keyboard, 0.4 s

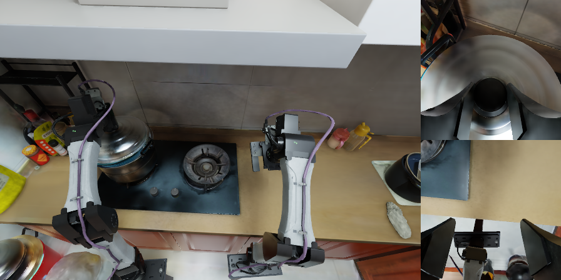R 217 570 356, -1 88 47, 100 -2 6, 87. L -420 518 542, -27 42 87, 95 -1 30, 41. Camera 873, 1 76 65, 100 -1 0

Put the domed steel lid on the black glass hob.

L> a1 r70 s19 i6 e1 j2 x41
